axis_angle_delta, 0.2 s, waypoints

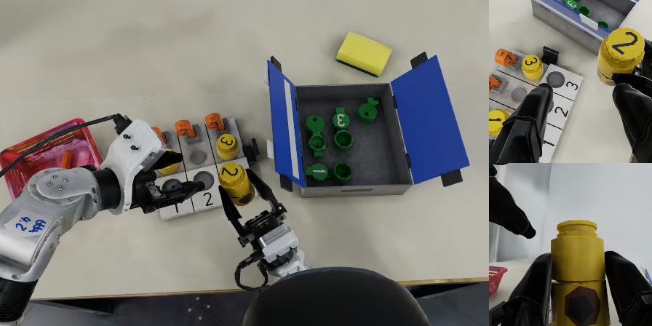R 280 57 159, 74 48 47, 48 -87 13, 40. L 291 128 187, 40 -73 -55, -83 -54 12, 44. Camera 76 54 682, 41 -2 -91, -4 -100 0

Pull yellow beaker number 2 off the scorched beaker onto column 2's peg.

right position: 0.0 0.0 0.0; rotation: -0.32 -0.04 -0.95 0.1; gripper: 0.0
left position: -1.5 -1.6 2.5; rotation: -0.32 -0.10 -0.94 7.8; gripper: 4.4
